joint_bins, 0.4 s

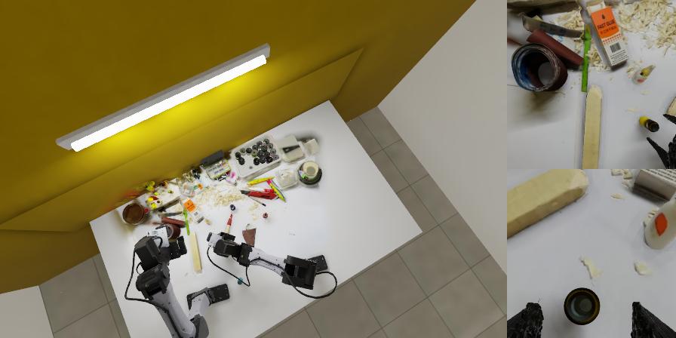R joints 60 103 59 -3 3 4, 240 143 70, 39 55 -74, 82 -58 0, 52. L joints 12 78 98 -84 7 10, 277 288 297, 44 -4 -90, 0 -100 4, 94. Camera 205 -34 1314, 26 -7 -96, -27 -96 0

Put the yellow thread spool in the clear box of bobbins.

129 135 127 137 130 128 137 128 128 128 128 128 128 255
